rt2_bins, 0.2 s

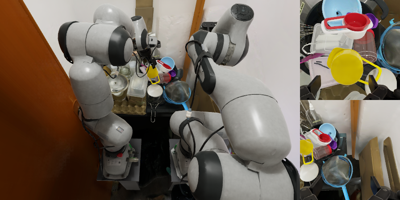R 353 -259 448, 51 1 -86, -1 -100 -1, 90. L 544 28 238, 10 -20 -97, -75 -66 5, 90. Camera -309 -5 959, 60 3 -80, 2 -100 -2

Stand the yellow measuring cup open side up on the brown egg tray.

0 128 128 128 128 128 128 0 129 124 114 129 126 126 0
